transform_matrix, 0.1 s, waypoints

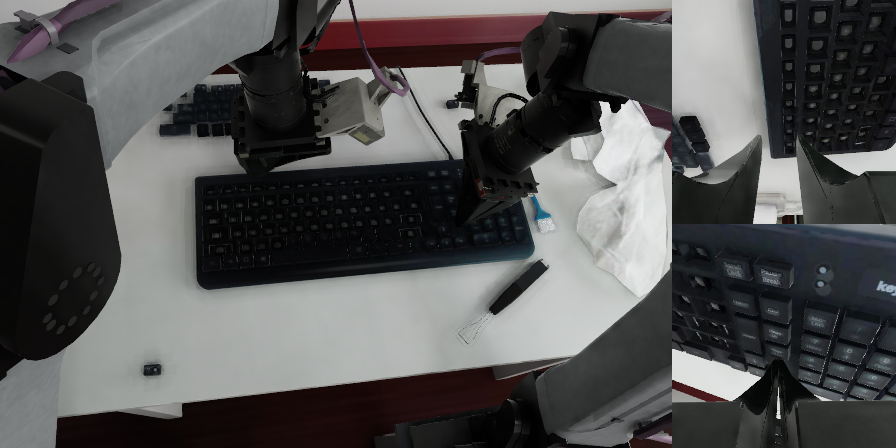R 268 -244 32, 3 34 -94, -3 -94 -34, 0. L 352 1 67, -3 -10 -99, -100 6 2, 26. Camera 45 -1 558, 40 -14 -91, -16 -98 8
right matrix: 0.999 -0.026 0.026 0.268 -0.033 -0.939 0.343 -0.244 0.015 -0.343 -0.939 0.032; gripper: 0.000
left matrix: -0.054 -0.998 -0.028 0.352 -0.993 0.057 -0.105 0.001 0.106 0.022 -0.994 0.067; gripper: 0.026

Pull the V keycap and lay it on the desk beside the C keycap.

right matrix: 0.999 -0.035 -0.001 0.254 -0.033 -0.942 0.334 -0.244 -0.013 -0.333 -0.943 0.018
left matrix: -0.028 -0.999 -0.043 0.275 -0.997 0.031 -0.075 -0.037 0.076 0.041 -0.996 0.057
